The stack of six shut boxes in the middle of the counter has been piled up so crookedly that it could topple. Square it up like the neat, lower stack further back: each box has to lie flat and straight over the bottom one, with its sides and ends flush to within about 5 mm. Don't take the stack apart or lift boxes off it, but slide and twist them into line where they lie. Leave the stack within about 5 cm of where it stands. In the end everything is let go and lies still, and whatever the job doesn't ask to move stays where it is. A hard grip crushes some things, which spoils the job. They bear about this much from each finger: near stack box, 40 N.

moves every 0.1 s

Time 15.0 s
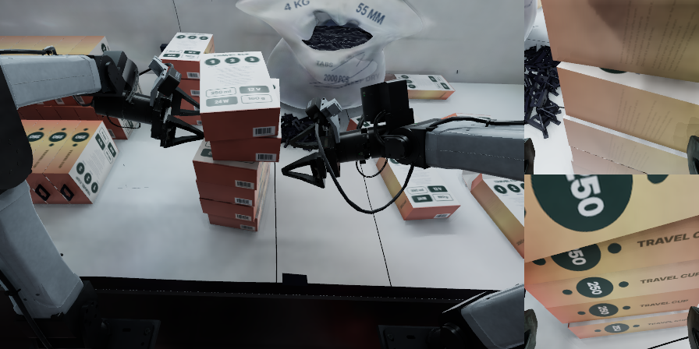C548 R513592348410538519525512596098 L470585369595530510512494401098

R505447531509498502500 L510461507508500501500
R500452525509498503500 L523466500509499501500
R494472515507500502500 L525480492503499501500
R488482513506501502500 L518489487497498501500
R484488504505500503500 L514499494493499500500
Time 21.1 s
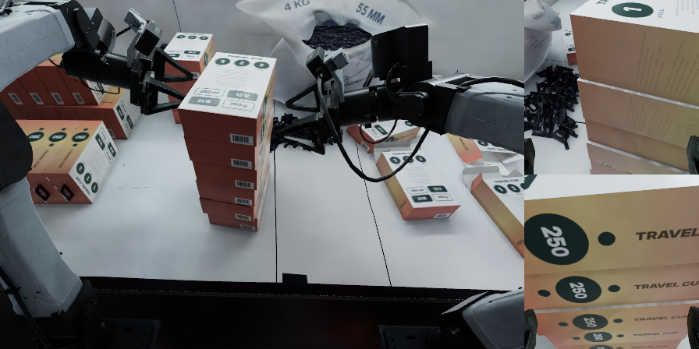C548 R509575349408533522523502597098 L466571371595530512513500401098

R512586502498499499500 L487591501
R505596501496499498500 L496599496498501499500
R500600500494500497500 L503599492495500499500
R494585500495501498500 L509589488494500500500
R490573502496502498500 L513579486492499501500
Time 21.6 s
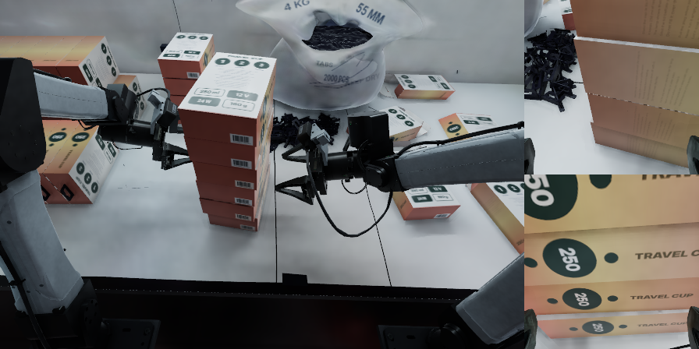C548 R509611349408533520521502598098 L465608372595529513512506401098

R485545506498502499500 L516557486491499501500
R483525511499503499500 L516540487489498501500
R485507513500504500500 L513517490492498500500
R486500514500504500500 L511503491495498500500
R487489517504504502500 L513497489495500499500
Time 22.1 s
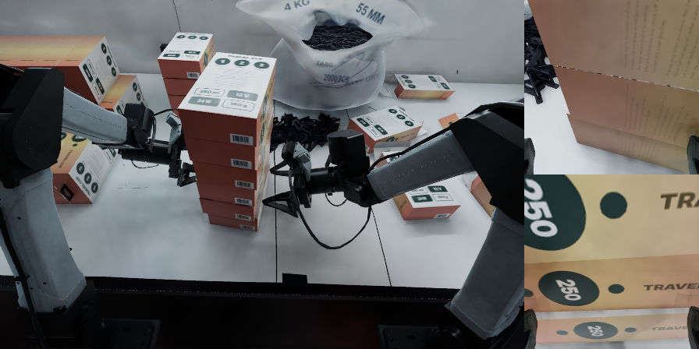C548 R502621349408534518520503598098 L472618370595529512512503401098

R487481520508504503500 L517493487496502498500
R487477518509503505500 L519488485497504496500
R486475515510501506500 L522485482497506494500
R489476513509500505500 L522486482497506494500
R492478513508499504500 L523487481496507494500
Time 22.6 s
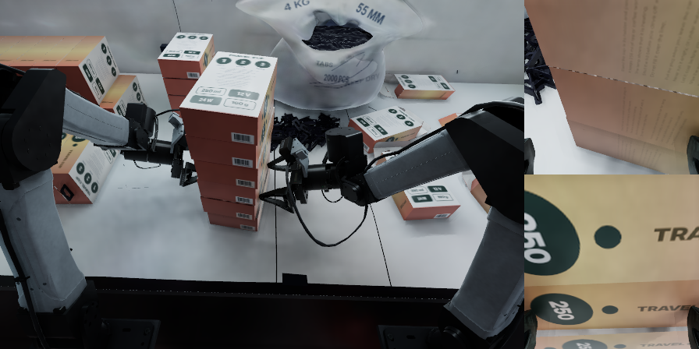C548 R501619351407532521522500598098 L472618370595530513513502401098

R493478512507499504500 L524488481496507494500
R494479512507499503500 L525489482496507494500
R494479512507499503500 L525489482497508494500
R493479511508498504500 L524489481496508494500
R493479510508499504500 L524489481496508494500
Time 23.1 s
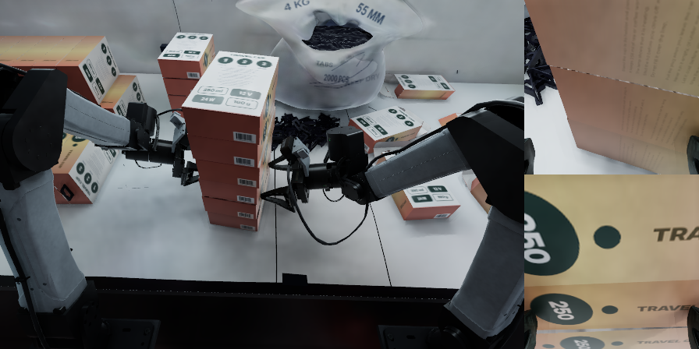C548 R502619352407532520522500598098 L473618371594530514514502401098

R493479510508499504500 L524489481497508494500
R492479510507499504500 L523489481497508494500
R492479510507499504500 L523489481497508494500
R492479510507499504500 L523489481497508494500
R492479510507499504500 L523489481497508494500
R492479510507499504500 L523489481497508494500
R492479510507499504500 L523489481497508494500
R490478510508497504500 L521490483497508494500
R488476511509496505500 L519490485496508493500
R486474511509495505500 L518491488496507493500
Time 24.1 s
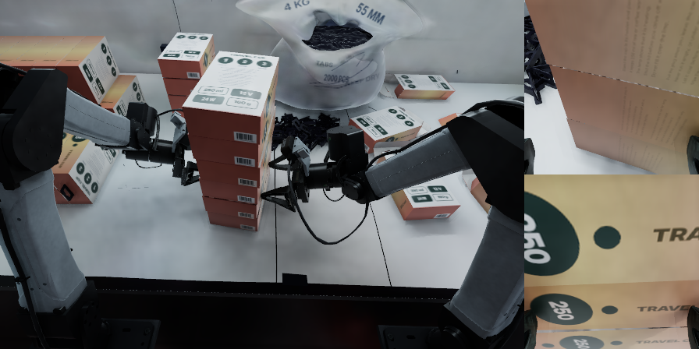C548 R502619352407532520521500598098 L473618371594530514514501401098

R486474511509495505500 L518490488497507493500
R486474510509496505500 L518490488497507493500
R486474510509496506500 L518491487497508493500
R486475509509497506500 L518490487497508493500
R486475509509497505500 L518490488498507492500
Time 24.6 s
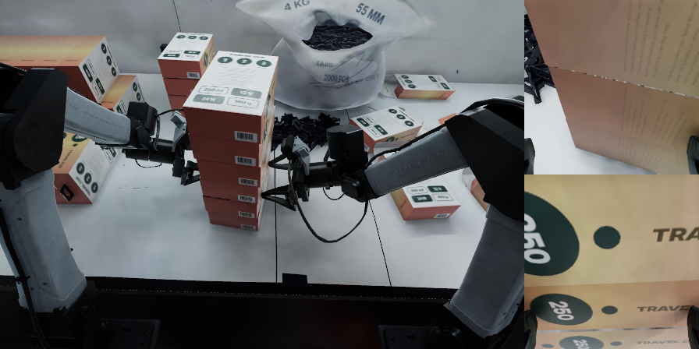C548 R502619352407532519520500598098 L473618371594531513514500401098

R486475509509497505500 L518490488498507492500
R486475509509497505500 L518491487497507492500
R486475509509497505500 L518491486496507492500
R486475509509497505500 L518491486497507492500
R485473511510496506500 L519488487497508491500
R484471513511496506500 L520485488497508490500
R484471513511496506500 L520485488497508490500
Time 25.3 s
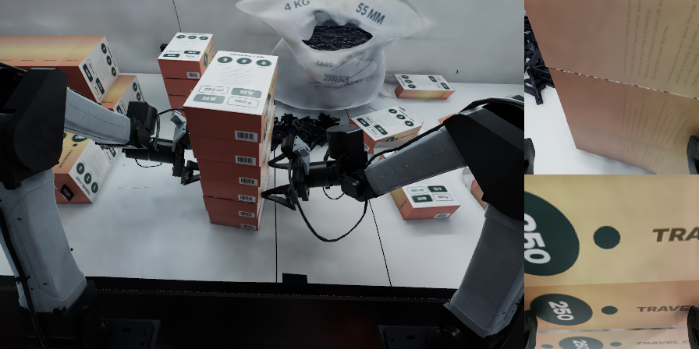C548 R502619353407531518520500598098 L473618371594531513514501401098

R484471512511496506500 L520485488497508490500
R499487509503500501500 L507495494497504494500
R513502506495503496500 L494505500497500498500
R521501501496503497500 L487504501497500498500
R527493499 L480503502
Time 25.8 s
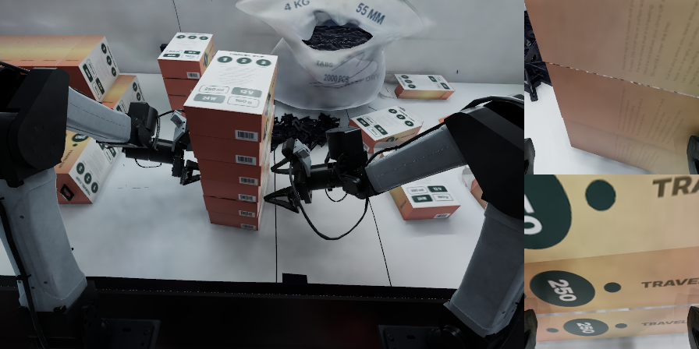C548 R505622352408536517520507598098 L472618371595531511513495401098

R533476497504502502500 L471487505504500499500
R536466494504500502500 L464472507508499499500
R532441497508499503500 L463450507512499499500
R528423500511499504500 L465435506515498500500
R521409500513498505500 L472421503517498500500
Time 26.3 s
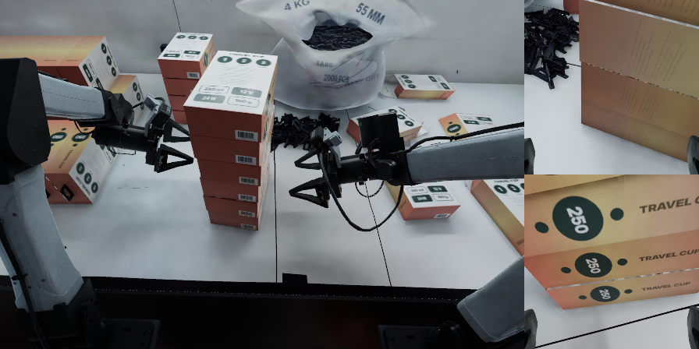C548 R518609348409538517523511597098 L459606371594530512516489402098

R516400501514498505500 L478411501517497501500
R511401498512499504500 L484409498513496500500
R508404498511499504500 L487412495509495500500
R506417499510500503500 L490425494506495500500
R506429500509500503500 L492437495505495500500
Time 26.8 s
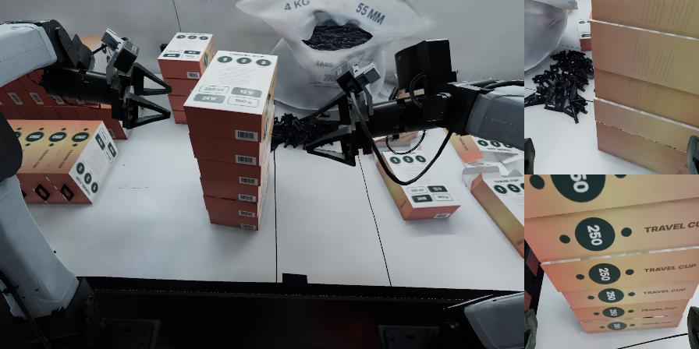C548 R521576346408535517520507598098 L454573371594530519521499402098

R505448500507501502500 L494455495503496500500
R505460501507501502500 L494468496501497500500
R505473501506501502500 L495480496
R505479502506501502500 L495488498502498500500
R505483502505501502500 L495494498
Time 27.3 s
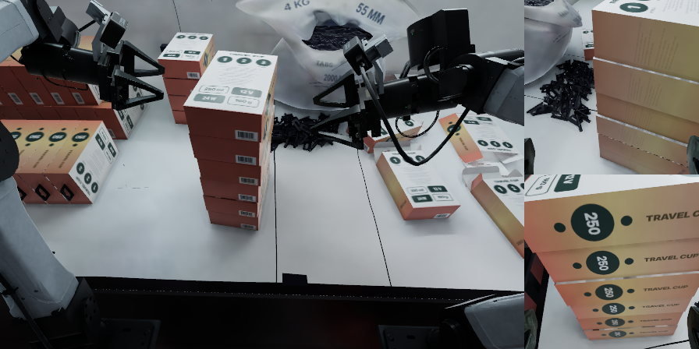C548 R521568345408534517520505598098 L454564370593529521522499402098

R505483501505501502500 L495494498
R504483501505501502500 L495494498
R504483502505501502500 L496494498
R503485501505501501500 L497494498
R502491500503500501500 L499495498
R501496500 L500495498
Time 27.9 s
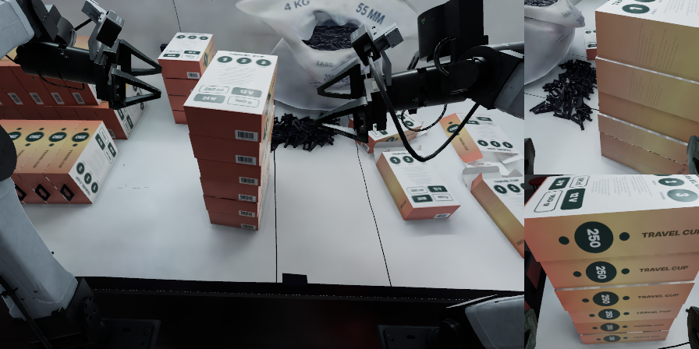C548 R522563346407532519521501598098 L452563370593529522524500403098

L500497498
hold
hold
hold
hold
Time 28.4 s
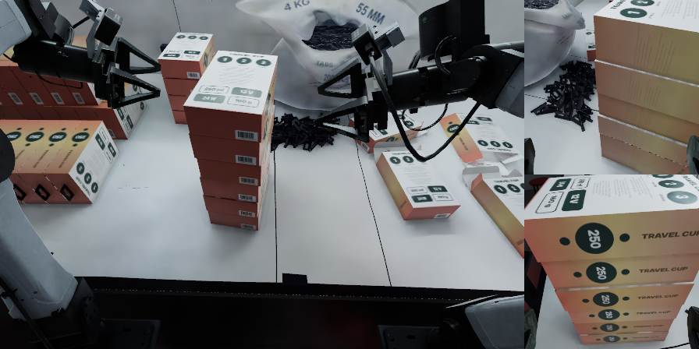C548 R522563346407532519521501598098 L452563370593529523524500403098

hold
hold
hold
hold
hold
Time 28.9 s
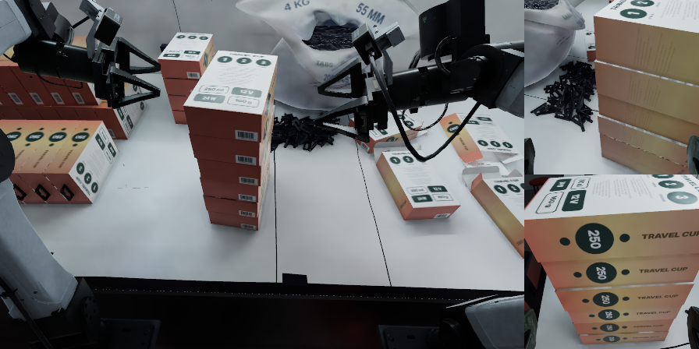C548 R522563346407532519521501598098 L452562370593529523524500403098

hold
hold
hold
hold
hold
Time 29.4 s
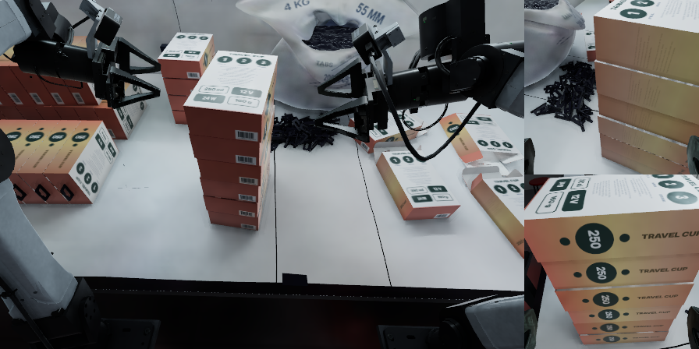C548 R522563346407532519521501598098 L452562370593529523524500403098

hold
hold
hold
hold
hold
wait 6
done
